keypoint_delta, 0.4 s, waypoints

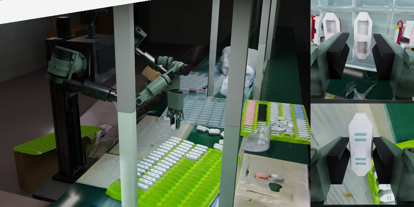R 110 762 1743, 1 100 1, 73 0 -68, 25. L 114 793 2104, 7 97 24, -27 25 -93, 27. Camera 846, 0 34 94, 100 0 0

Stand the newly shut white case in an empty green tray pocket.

R519491361524500507476501490 L500500500499501496501499504
